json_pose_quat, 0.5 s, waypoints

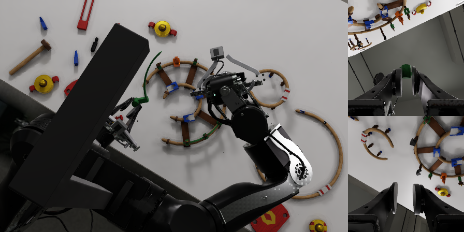R 357 -66 216, 45 7 -89, -60 76 -25, 26. L 192 109 187, 97 -11 -20, 18 91 37, 16. Camera 38 -107 1193, 18 11 -98, 53 -85 0
{"right": {"position": [0.357, -0.066, 0.216], "rotation": [0.230, -0.341, 0.910, -0.050], "gripper": 0.026}, "left": {"position": [0.192, 0.109, 0.187], "rotation": [0.626, 0.192, 0.751, 0.089], "gripper": 0.016}}

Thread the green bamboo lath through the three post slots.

{"right": {"position": [0.385, -0.072, 0.106], "rotation": [0.015, -0.330, 0.944, -0.010]}, "left": {"position": [0.173, 0.121, 0.107], "rotation": [0.424, 0.084, 0.901, -0.007], "gripper": 0.000}}
